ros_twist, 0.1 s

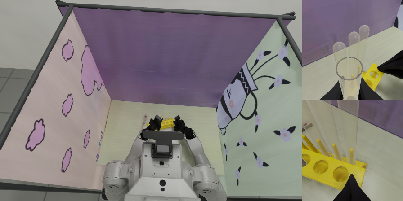R 477 -134 104, 68 47 -57, 57 -82 0, 0. L 464 -21 189, 75 -56 -35, -60 -80 0, 18. Camera -85 48 1453, 49 1 -87, 4 -100 1

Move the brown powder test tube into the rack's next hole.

right_twist: {linear: {x: 0.004, y: 0.000, z: 0.000}, angular: {x: 0.00, y: 0.00, z: 0.00}}
right_gripper: {position: 0.000}
left_twist: {linear: {x: 0.006, y: 0.000, z: -0.031}, angular: {x: 0.00, y: 0.00, z: 0.00}}
left_gripper: {position: 0.004}
